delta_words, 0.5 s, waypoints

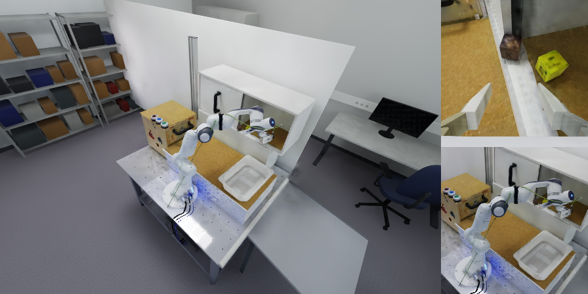R 293 983 1352, -39 71 59, 84 1 55, 68. Camera 1257, 4 66 75, 100 -6 0

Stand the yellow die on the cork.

R right 58 down 1 away 32 tipaway 3 ccw 3 tipleft 1 close 1
